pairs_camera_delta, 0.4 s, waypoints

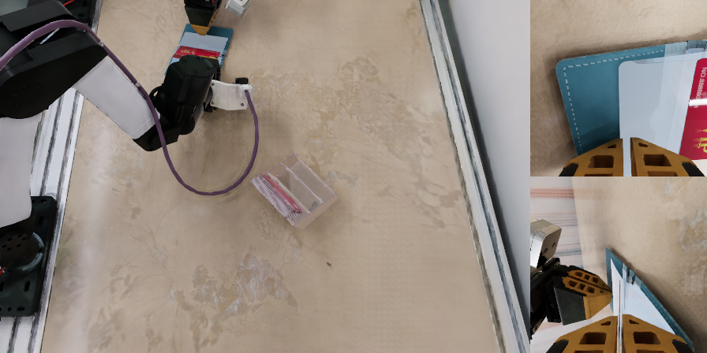R -104 -215 905, 20 -64 74, -9 74 67, 0. L -131 -309 972, -10 77 63, -21 60 -77, 0. Camera 753, 1 -44 -90

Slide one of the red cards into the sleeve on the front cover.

R: position x=-1 y=-2 z=-6 rotation rx=-4.5 ry=-0.6 rz=+2.2 | L: position x=-1 y=+1 z=+2 rotation rx=+0.0 ry=-0.2 rz=+0.2
